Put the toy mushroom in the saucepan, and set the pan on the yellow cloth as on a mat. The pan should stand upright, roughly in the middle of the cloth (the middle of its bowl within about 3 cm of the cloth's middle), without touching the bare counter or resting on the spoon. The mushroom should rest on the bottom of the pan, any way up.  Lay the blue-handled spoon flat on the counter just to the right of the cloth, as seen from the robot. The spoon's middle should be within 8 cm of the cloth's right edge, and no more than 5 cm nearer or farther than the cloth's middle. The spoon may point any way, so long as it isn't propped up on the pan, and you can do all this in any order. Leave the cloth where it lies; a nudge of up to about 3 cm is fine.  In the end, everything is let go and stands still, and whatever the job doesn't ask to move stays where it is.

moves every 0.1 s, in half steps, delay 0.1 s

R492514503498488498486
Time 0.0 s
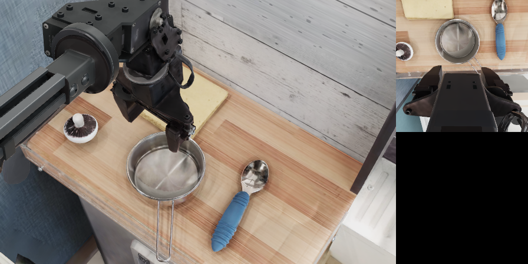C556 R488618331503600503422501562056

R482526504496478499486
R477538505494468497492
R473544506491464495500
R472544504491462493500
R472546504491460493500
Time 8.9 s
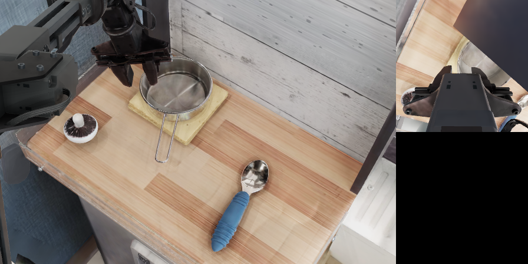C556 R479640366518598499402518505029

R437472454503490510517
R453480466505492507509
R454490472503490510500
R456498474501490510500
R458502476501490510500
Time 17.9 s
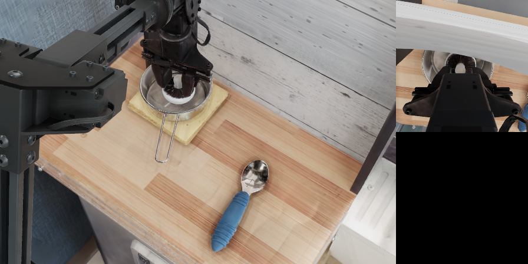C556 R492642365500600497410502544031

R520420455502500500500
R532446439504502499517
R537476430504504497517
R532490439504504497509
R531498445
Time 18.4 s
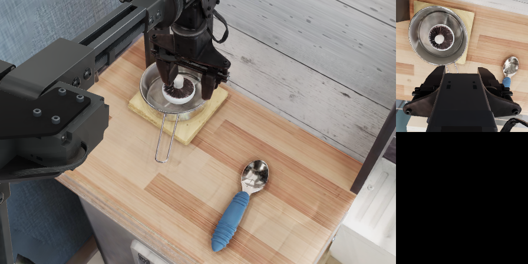C556 R497630354501600498410502544047

R530508439
R530512437
R530516437
R530522439
R528524440
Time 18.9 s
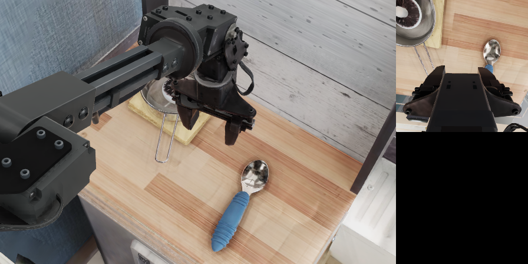C556 R504634339502600499410502543047

R527522444
R521522451
R519520459
R514514470
R511512476502504500500
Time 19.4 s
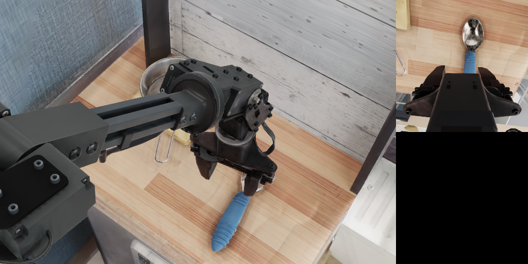C556 R509640327501600499410502544047

R507512481
R508512485
R506510487
R506510487500502500500
R506510487
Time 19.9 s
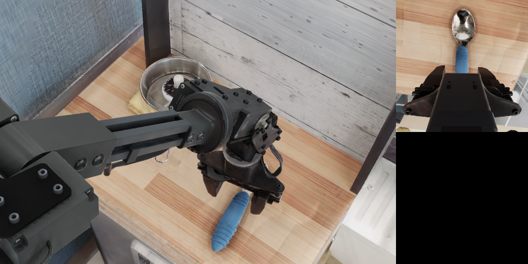C556 R511643323502600499411502545047

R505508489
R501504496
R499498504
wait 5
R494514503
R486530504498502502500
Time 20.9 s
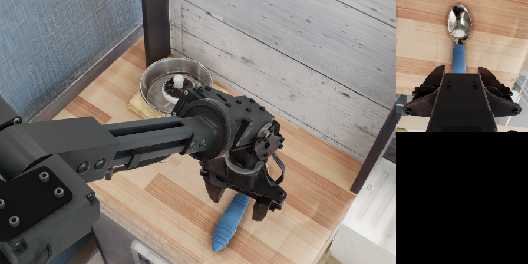C556 R511644322502600500411502545047

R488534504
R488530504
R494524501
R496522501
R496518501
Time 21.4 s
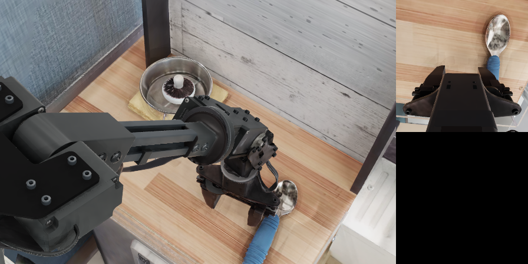C556 R510650323501600499411502546047

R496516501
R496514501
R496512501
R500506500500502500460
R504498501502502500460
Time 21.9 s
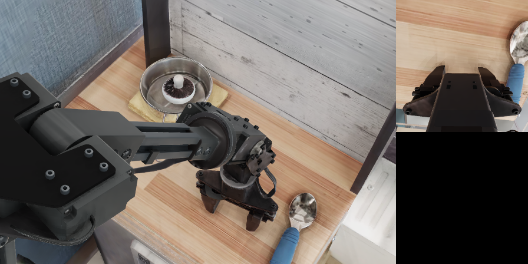C556 R510653322501600499411501546040

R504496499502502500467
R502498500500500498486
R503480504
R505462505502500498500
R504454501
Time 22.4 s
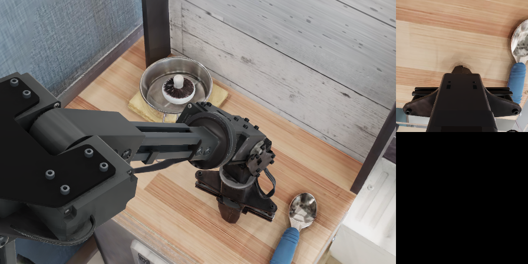C556 R510652322500600499411501546000

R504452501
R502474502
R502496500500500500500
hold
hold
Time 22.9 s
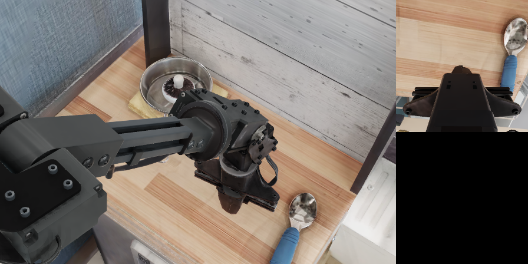C556 R510646322500600499411501546000

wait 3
R517496490500498500540
R535494479500498500540
R550496469500498500533
R557498462500498500513
R554502464498498500500
R552502467498498500500
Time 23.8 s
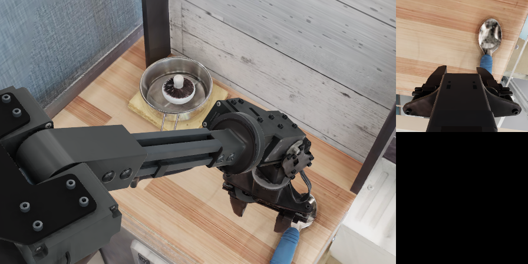C556 R519644317501600500410501543043

R539508474
R533514477502500500500
R516524486
R505530489
R497530494
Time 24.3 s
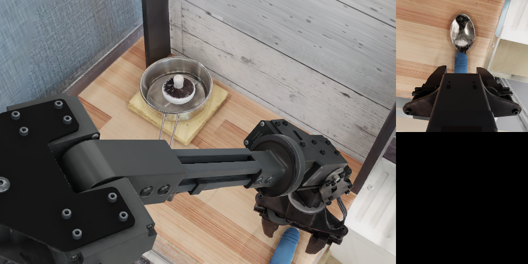C556 R527646312501600500409501541043

R495528497498498502500
R493526495
R495524497
R495518497
R495516497
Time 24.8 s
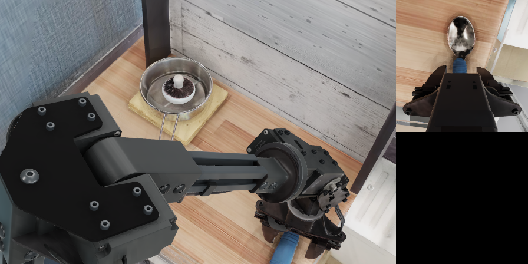C556 R527651312501600499409501541043

R498508500500500500460
R499500504500500498460
R499500504500500498472
R500500502502500500480
R502484502502500500480
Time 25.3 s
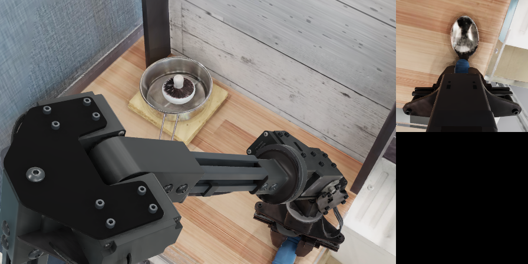C556 R527652312501600499409501541021

R504464501502500498480
R500458500
R502454502
R503476504
R500498500500500498490
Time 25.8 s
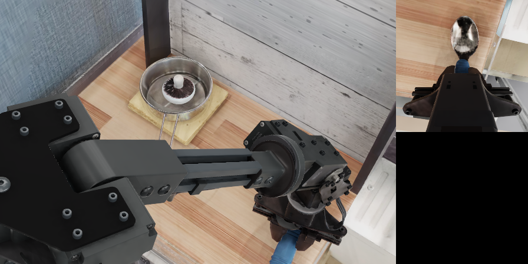C556 R526646312500600499409500541021

R498504500
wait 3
R487502526
R475504554
R480502545
R476504548500496500490
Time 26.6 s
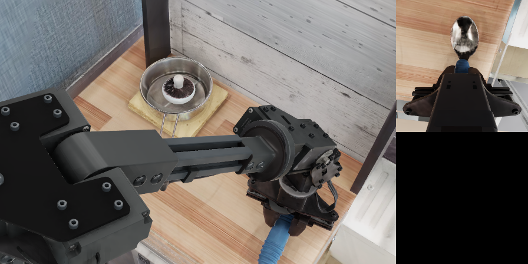C556 R524645318501600500409501542021

R469506557500502500490
R468506559
R464508563
R465508565498498502490
R471508551
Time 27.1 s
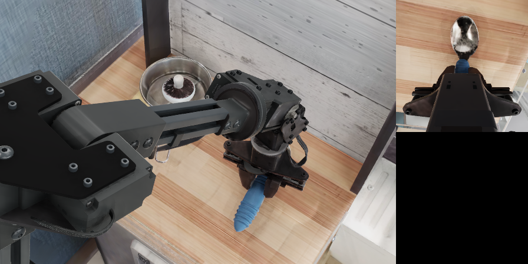C556 R517646330501600500410501544021

R474508546
R472508548
R477508538498498500490
R478508533
R482510531
